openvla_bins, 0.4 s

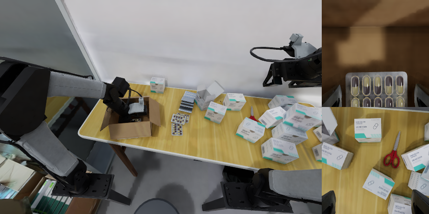R 390 -77 432, 5 26 96, 99 7 -7, 79. L -122 71 652, 44 56 70, 8 75 -66, 75. Camera 570, -3 -64 -76

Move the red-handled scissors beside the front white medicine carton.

145 145 178 107 150 138 115 126 109 102 129 127 129 166
